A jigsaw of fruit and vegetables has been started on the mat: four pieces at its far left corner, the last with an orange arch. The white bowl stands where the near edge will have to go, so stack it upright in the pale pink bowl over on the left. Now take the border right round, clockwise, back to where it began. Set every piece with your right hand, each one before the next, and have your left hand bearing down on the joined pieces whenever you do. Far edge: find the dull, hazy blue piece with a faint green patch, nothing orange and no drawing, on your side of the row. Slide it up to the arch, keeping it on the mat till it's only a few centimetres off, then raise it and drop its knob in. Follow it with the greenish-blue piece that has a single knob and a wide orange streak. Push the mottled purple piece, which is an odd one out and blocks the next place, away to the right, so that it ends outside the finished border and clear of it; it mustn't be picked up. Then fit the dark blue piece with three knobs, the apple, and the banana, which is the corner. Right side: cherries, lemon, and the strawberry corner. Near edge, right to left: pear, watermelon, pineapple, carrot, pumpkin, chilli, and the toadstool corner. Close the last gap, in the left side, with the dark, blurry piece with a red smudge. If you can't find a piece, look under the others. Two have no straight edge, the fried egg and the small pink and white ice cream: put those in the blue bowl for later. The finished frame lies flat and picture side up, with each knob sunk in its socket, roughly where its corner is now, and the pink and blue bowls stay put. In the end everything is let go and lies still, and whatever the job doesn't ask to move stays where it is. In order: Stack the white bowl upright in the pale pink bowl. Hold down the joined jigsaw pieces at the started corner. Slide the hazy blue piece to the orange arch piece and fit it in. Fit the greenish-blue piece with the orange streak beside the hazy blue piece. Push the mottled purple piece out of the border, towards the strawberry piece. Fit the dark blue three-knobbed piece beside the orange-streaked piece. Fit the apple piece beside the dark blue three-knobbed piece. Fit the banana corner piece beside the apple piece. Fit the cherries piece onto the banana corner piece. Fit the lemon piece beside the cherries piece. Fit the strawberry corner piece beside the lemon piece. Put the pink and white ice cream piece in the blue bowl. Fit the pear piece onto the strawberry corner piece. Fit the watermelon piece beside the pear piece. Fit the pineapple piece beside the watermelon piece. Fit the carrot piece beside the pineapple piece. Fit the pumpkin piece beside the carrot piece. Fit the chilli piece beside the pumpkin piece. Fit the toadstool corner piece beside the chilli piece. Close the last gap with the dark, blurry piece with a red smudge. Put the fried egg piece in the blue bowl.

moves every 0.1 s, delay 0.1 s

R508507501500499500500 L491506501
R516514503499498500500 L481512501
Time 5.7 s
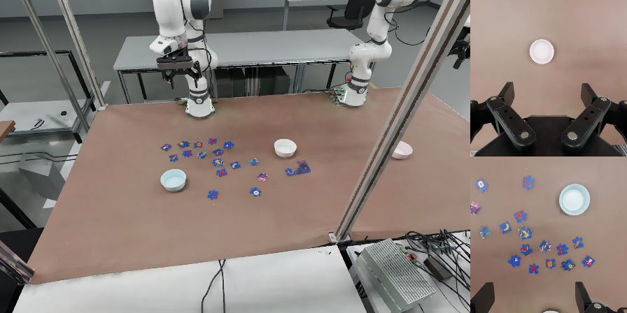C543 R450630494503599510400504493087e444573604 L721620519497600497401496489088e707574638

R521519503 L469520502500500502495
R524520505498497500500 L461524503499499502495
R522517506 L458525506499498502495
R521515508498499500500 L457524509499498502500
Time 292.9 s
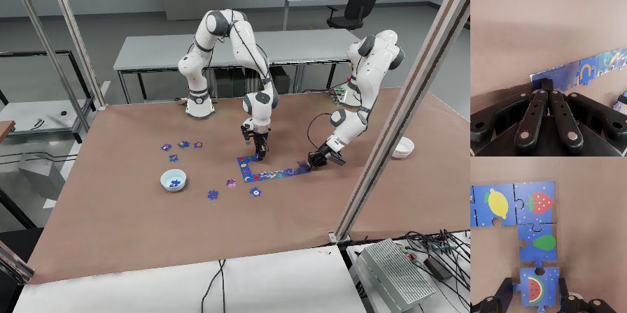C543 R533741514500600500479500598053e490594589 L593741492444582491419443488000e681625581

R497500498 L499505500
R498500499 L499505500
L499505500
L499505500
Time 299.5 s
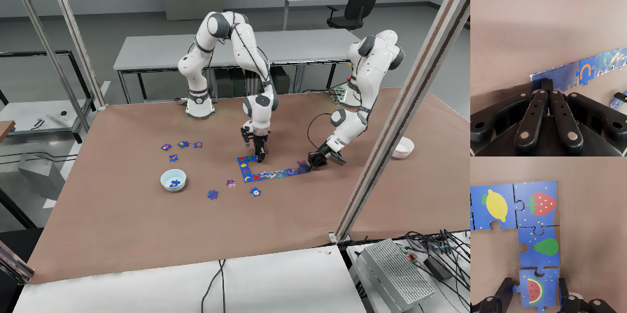C543 R532744513500600500480500598053e492596588 L593741492444582491419443488000e681625581

R500501501500500500460 L499505500
R500500501500499500460 L499505500
L499505500
L499505500
L499505500
L499505500
L499505500
L499505500
R499500501 L499505500
R499499502501499499490 L499505500
R498498502501499498490 L499505500
R498497502502499497490 L499505500
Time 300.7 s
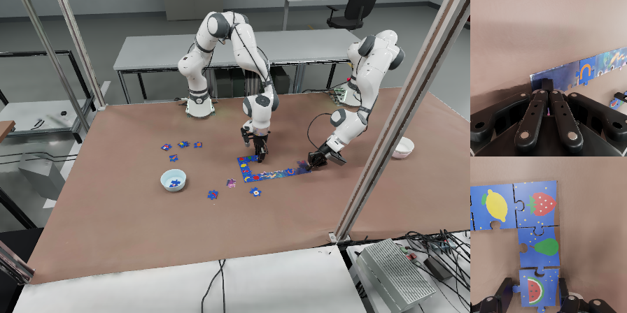C543 R532744513500600500480500598053e491596588 L593741492444582491419443488000e681625581

R498497502502499498490 L499505500
R498497502 L499505500
R498497502 L499505500
R498497502 L499505500
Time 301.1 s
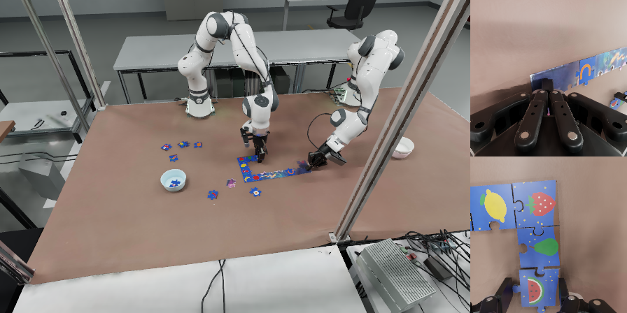C543 R532744513501600501481499598053e491596587 L593741492444582491419443488000e681625581

R498497502 L499505500
R498497502 L499505500
R498497502 L499505500
R498497502 L499505500
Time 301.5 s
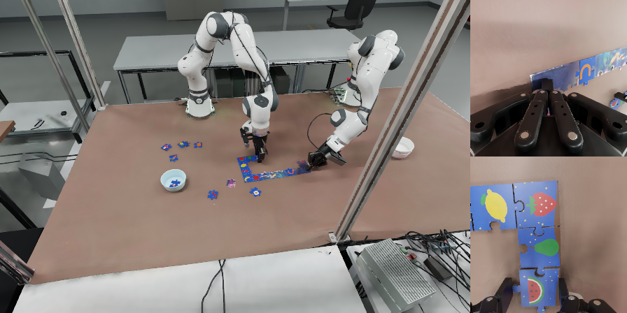C543 R532744513502600501480499598053e491596587 L593741492444582491419443488000e681625581

R499497502 L499505500
R499497502 L499505500
R500498502 L499505500
R500498501 L499505500
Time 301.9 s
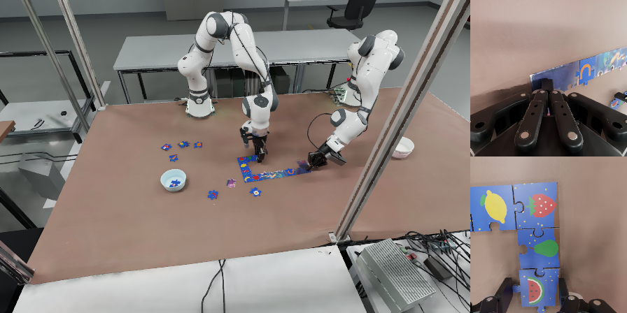C543 R532744513502600502479498598053e491595587 L593741492444582491419443488000e681625581

R499498501 L499505500
R499499501 L499505500
R499499501 L499505500
L499505500
L499505500
L499505500
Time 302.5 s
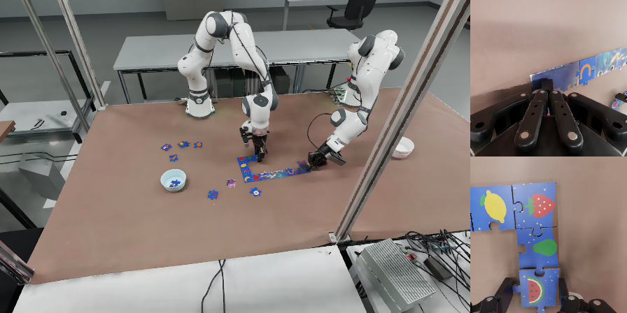C543 R532743513502600502479498598053e490595587 L593741492444582491419443488000e681625581

L499505500
L499505500
L499505500
L499505500
L499505500
L499505500
L499505500
L499505500
L499505500
L499505500
L499505500
L499505500
L499505500
L499505500
L499505500
L499505500
L499505500
L499505500
L499505500
L499505500
L499505500
L499505500
R500501500500500500514 L499505500
R500501500500500500509 L499505500
R500501500500500500509 L499505500
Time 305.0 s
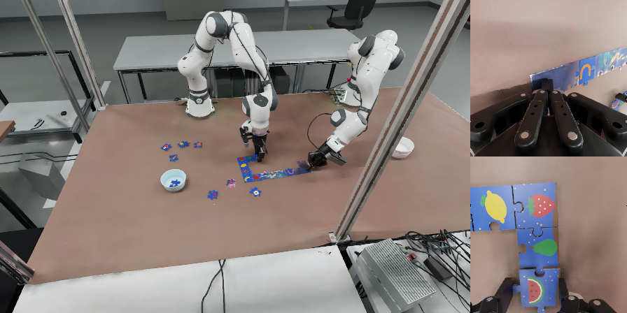C543 R532743513502600502479499598053e490595587 L593741492444582491419443488000e681625581

L499505500
L499505500
L499505500
L499505500
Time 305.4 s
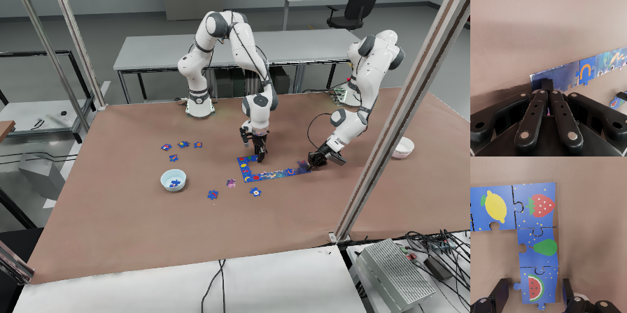C543 R532743513502600502479499598062e490594587 L593741492444582491419443488000e681625581

L499505500
L499505500
L499505500
R494489500500499500500 L499505500
R487477501500498500500 L499505500
R472467503499496500500 L499505500
R459459506500494500500 L499505500
R455458510500494500494 L499505500
R457461513501494500494 L499505500
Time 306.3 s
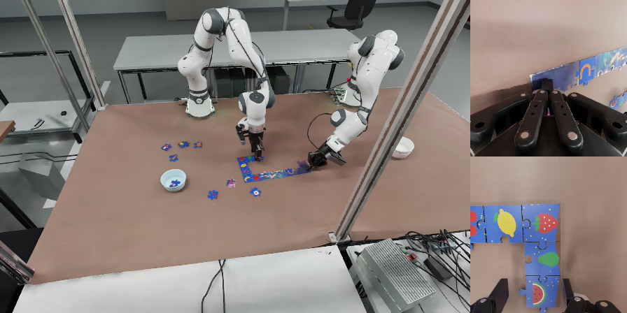C543 R525737512502600500476500597062e485591589 L593741492444582491419443488000e681625581

R466469514501495500494 L499505500
R474476512502496500500 L499505500
R484484510502497501500 L499505500
R490489507 L499505500
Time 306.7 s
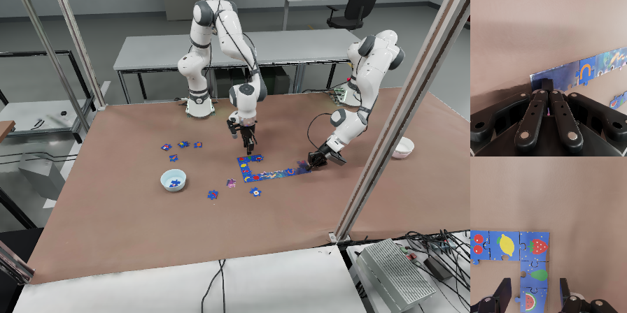C543 R516729514504600500472501596056e477584592 L593741492444582491419443488000e681625581

R493492505 L499505500
R495494503 L499505500
R495494503 L499505500
R495494503 L499505500
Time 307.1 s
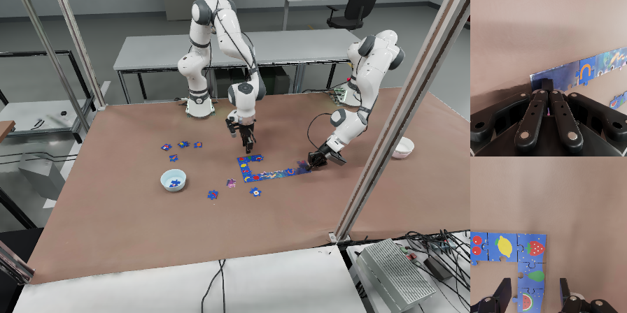C543 R515729515503600500471501596056e475583593 L593741492444582491419443488000e681625581

R496493502 L499505500
R498494501 L499505500
R500495501 L499505500
R501498501 L499505500
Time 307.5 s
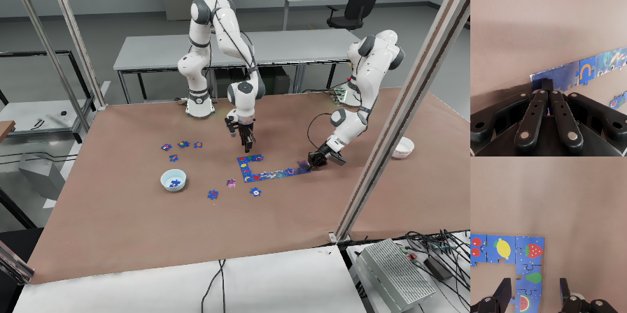C543 R514727515502600502469499595056e474582593 L593741492444582491419443488000e681625581

L499505500
R500502501 L499505500
R500502500 L499505500
R499502499 L499505500
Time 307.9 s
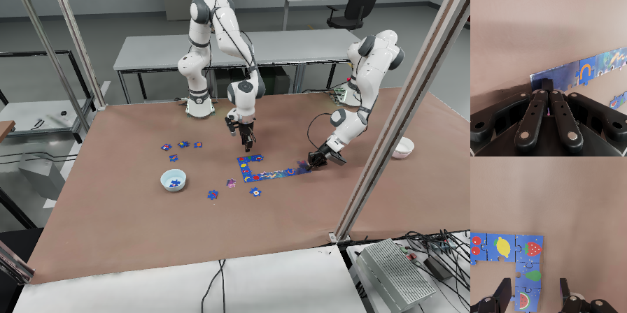C543 R514727515502600502470499595056e473582594 L593741492444582491419443488000e681625581

R499501499 L499505500
R500501498 L499505500
R500501499 L499505500
L499505500
L499505500
L499505500
L499505500
L499505500
L499505500
L499505500
L499505500
R497501498e500500499 L499505500
R490502496e496500497 L499505500
R477502492500498500500e491499494 L499505500
R462503489500496499500e484497492 L499505500
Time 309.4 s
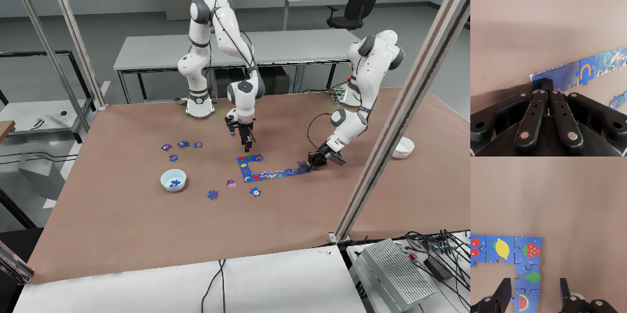C543 R513727515502600502470499596056e473582593 L593741492444582491419443488000e681625581

R448502487500493499500e476495490 L499505500
R436501487501491498500e469493490 L499505500
R429498491501489497500e462491492 L499505500
R424495495500488496500e456489497 L499505500
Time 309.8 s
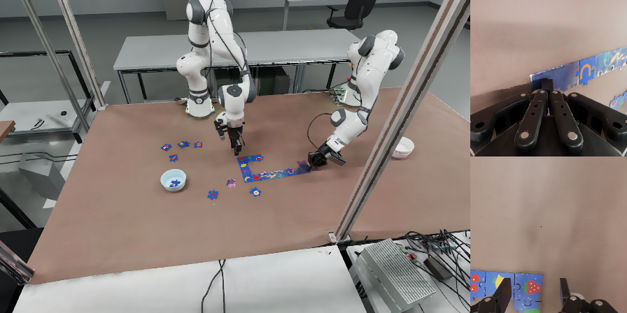C543 R497730511500600502466498594056e469582590 L593741492444582491419443488000e681625581

R420493499499487496500e453487502 L499505500
R418491505499486496500e453486508 L499505500
R417490510499485496500e454486513 L499505500
R419490515498485497500e457487518 L499505500
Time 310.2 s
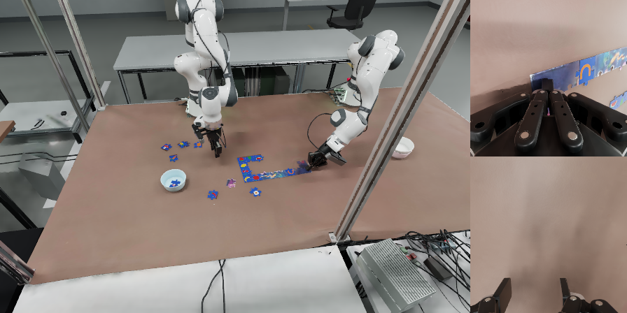C543 R471730509501600503456497590056e457579588 L593741492444582491419443488000e681625581

R421490519497485498500e461488522 L499505500
R425490523497485498500e467488525 L499505500
R430491526497486499500e472489527 L499505500
R437491527497486500500e478490527 L499505500
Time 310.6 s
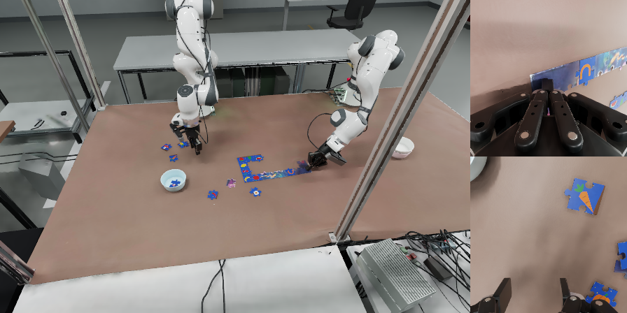C543 R445730513501600503445499583056e446577591 L593741492444582491419443488000e681625581

R445491527497487500500e482491527 L499505500
R453491526498488500500e487492526 L499505500
R462492524498490500500e491493524 L499505500
R471492519498491501500e494494521 L499505500
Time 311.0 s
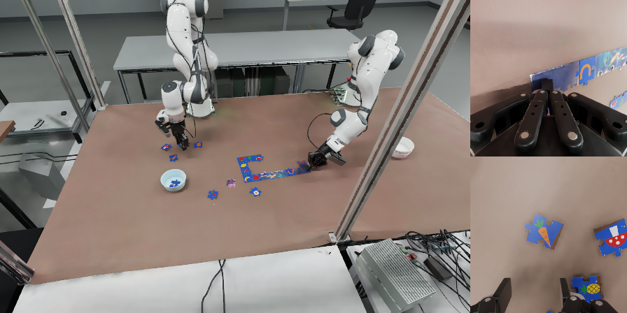C543 R427729521500600502436499577056e441575595 L593741492444582491419443488000e681625581

R482493513498493500500e497495517 L499505500
R491493508498495500500e499496513 L499505500
R496493504498496500500 L499505500
R497493502498497500500 L499505500
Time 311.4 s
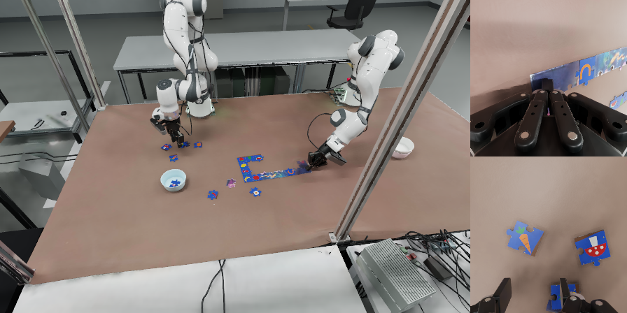C543 R422729525500600502433499574056e439574598 L593741492444582491419443488000e681625581

R497494501498497500500 L499505500
R497494501 L499505500
R497494501 L499505500
R498494502 L499505500
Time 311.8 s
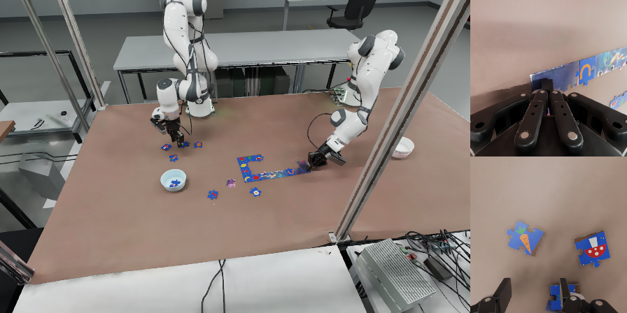C543 R421728525499600501432499573056e439574599 L593741492444582491419443488000e681625581

R499495502 L499505500
R500497501 L499505500
L499505500
L499505500
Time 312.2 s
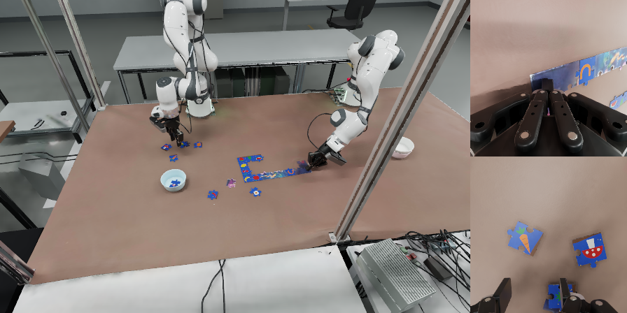C543 R421727525499600500431500572056e439574601 L593741492444582491419443488000e681625581

L499505500
L499505500
L499505500
L499505500
L499505500
L499505500
L499505500
L499505500
L499505500
L499505499
L499505500
L499505500
L499505500
L499505500
L499505500
L499505500
L499505500
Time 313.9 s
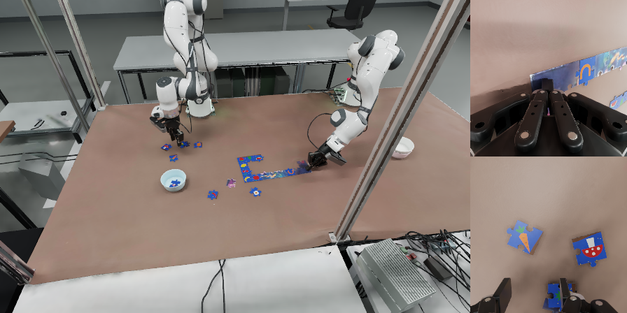C543 R421727526500600500431500572056e439574601 L593741492444582491419443488000e681625581

R500500498 L499505500
R502506508 L499505500
R505513518 L499505500
R507518527 L499505500
R508520531 L499505500
R508518530 L499505500
R507512522 L499505500
